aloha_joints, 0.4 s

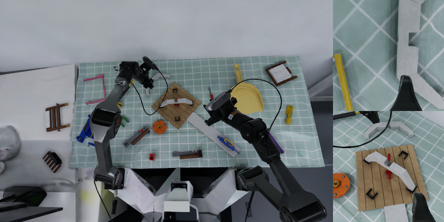R joints 22 60 -49 24 35 -31, 273 -128 269, 59 50 -64, 65 -76 1, 29. L joints -12 126 -103 -10 59 37, 474 156 77, 18 -18 -97, -73 -69 -1, 45. Camera 0 -11 1062, 30 6 -95, 1 -100 -6
[-0.214, 2.195, -1.795, -0.181, 1.023, 0.643, 0.45, 0.392, 1.045, -0.858, 0.418, 0.610, -0.545, 0.29]

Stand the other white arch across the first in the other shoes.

[-0.206, 2.245, -1.829, -0.191, 1.013, 0.655, 0.46, 0.392, 1.045, -0.858, 0.419, 0.610, -0.546, 0.29]
